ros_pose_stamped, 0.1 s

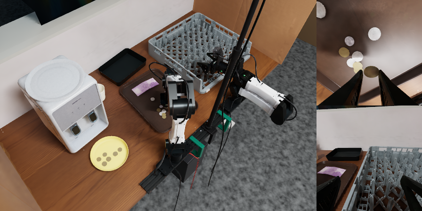R 242 -233 188, 99 11 -8, 11 -99 -2, 93. L 211 65 61, 9 -9 -99, -69 -72 1, 25. Camera -302 672 1134, 42 -42 -80, -70 -71 1
right_pose: {position: {x: 0.2419, y: -0.2333, z: 0.1878}, orientation: {x: -0.735, y: -0.035, z: -0.676, w: 0.043}}
right_gripper: {position: 0.0934}
left_pose: {position: {x: 0.2106, y: 0.0645, z: 0.0605}, orientation: {x: 0.926, y: -0.371, z: 0.057, w: 0.027}}
left_gripper: {position: 0.0247}

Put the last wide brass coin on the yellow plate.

right_pose: {position: {x: 0.2419, y: -0.2331, z: 0.1881}, orientation: {x: -0.734, y: -0.035, z: -0.677, w: 0.043}}
left_pose: {position: {x: 0.2138, y: 0.1003, z: 0.0618}, orientation: {x: 0.925, y: -0.375, z: 0.054, w: 0.017}}
left_gripper: {position: 0.0203}
